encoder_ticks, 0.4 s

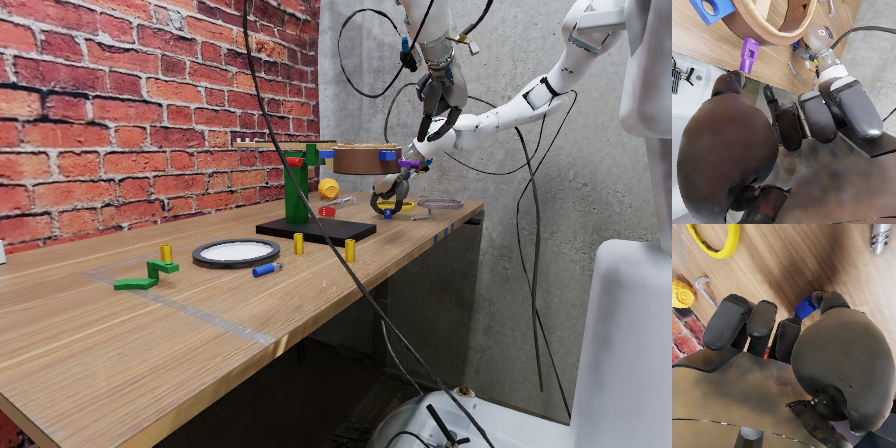R joints -23 -66 -70 -122 -58 -32 42, 506 -243 22, 6 -50 -87, -99 -11 0, 18, tips -61 -149 227, -60 -178 227, -30 -140 134, -6 -137 139, 10 -146 127. L joints 12 71 39 -146 53 -54 -11, 306 27 247, 59 -9 -80, -13 -99 2, 30, tips -60 150 218, -58 190 219, -28 153 120, -7 157 116, 12 161 110. Camera 28 820 242, 52 -83 -22, -85 -53 0
1789,1300,1249,661,1391,1682,2531,18,-61,-149,227,-60,-178,227,-30,-140,134,-6,-137,139,10,-146,127,2186,2856,2491,388,2656,1439,1929,30,-60,150,218,-58,190,219,-28,153,120,-7,157,116,12,161,110

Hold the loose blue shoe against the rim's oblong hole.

1796,1290,1254,643,1395,1683,2544,0,-61,-149,227,-60,-178,227,-30,-140,134,-6,-137,139,10,-146,127,2186,2873,2482,414,2633,1430,1943,37,-61,150,218,-59,191,219,-28,153,120,-7,157,116,12,161,110
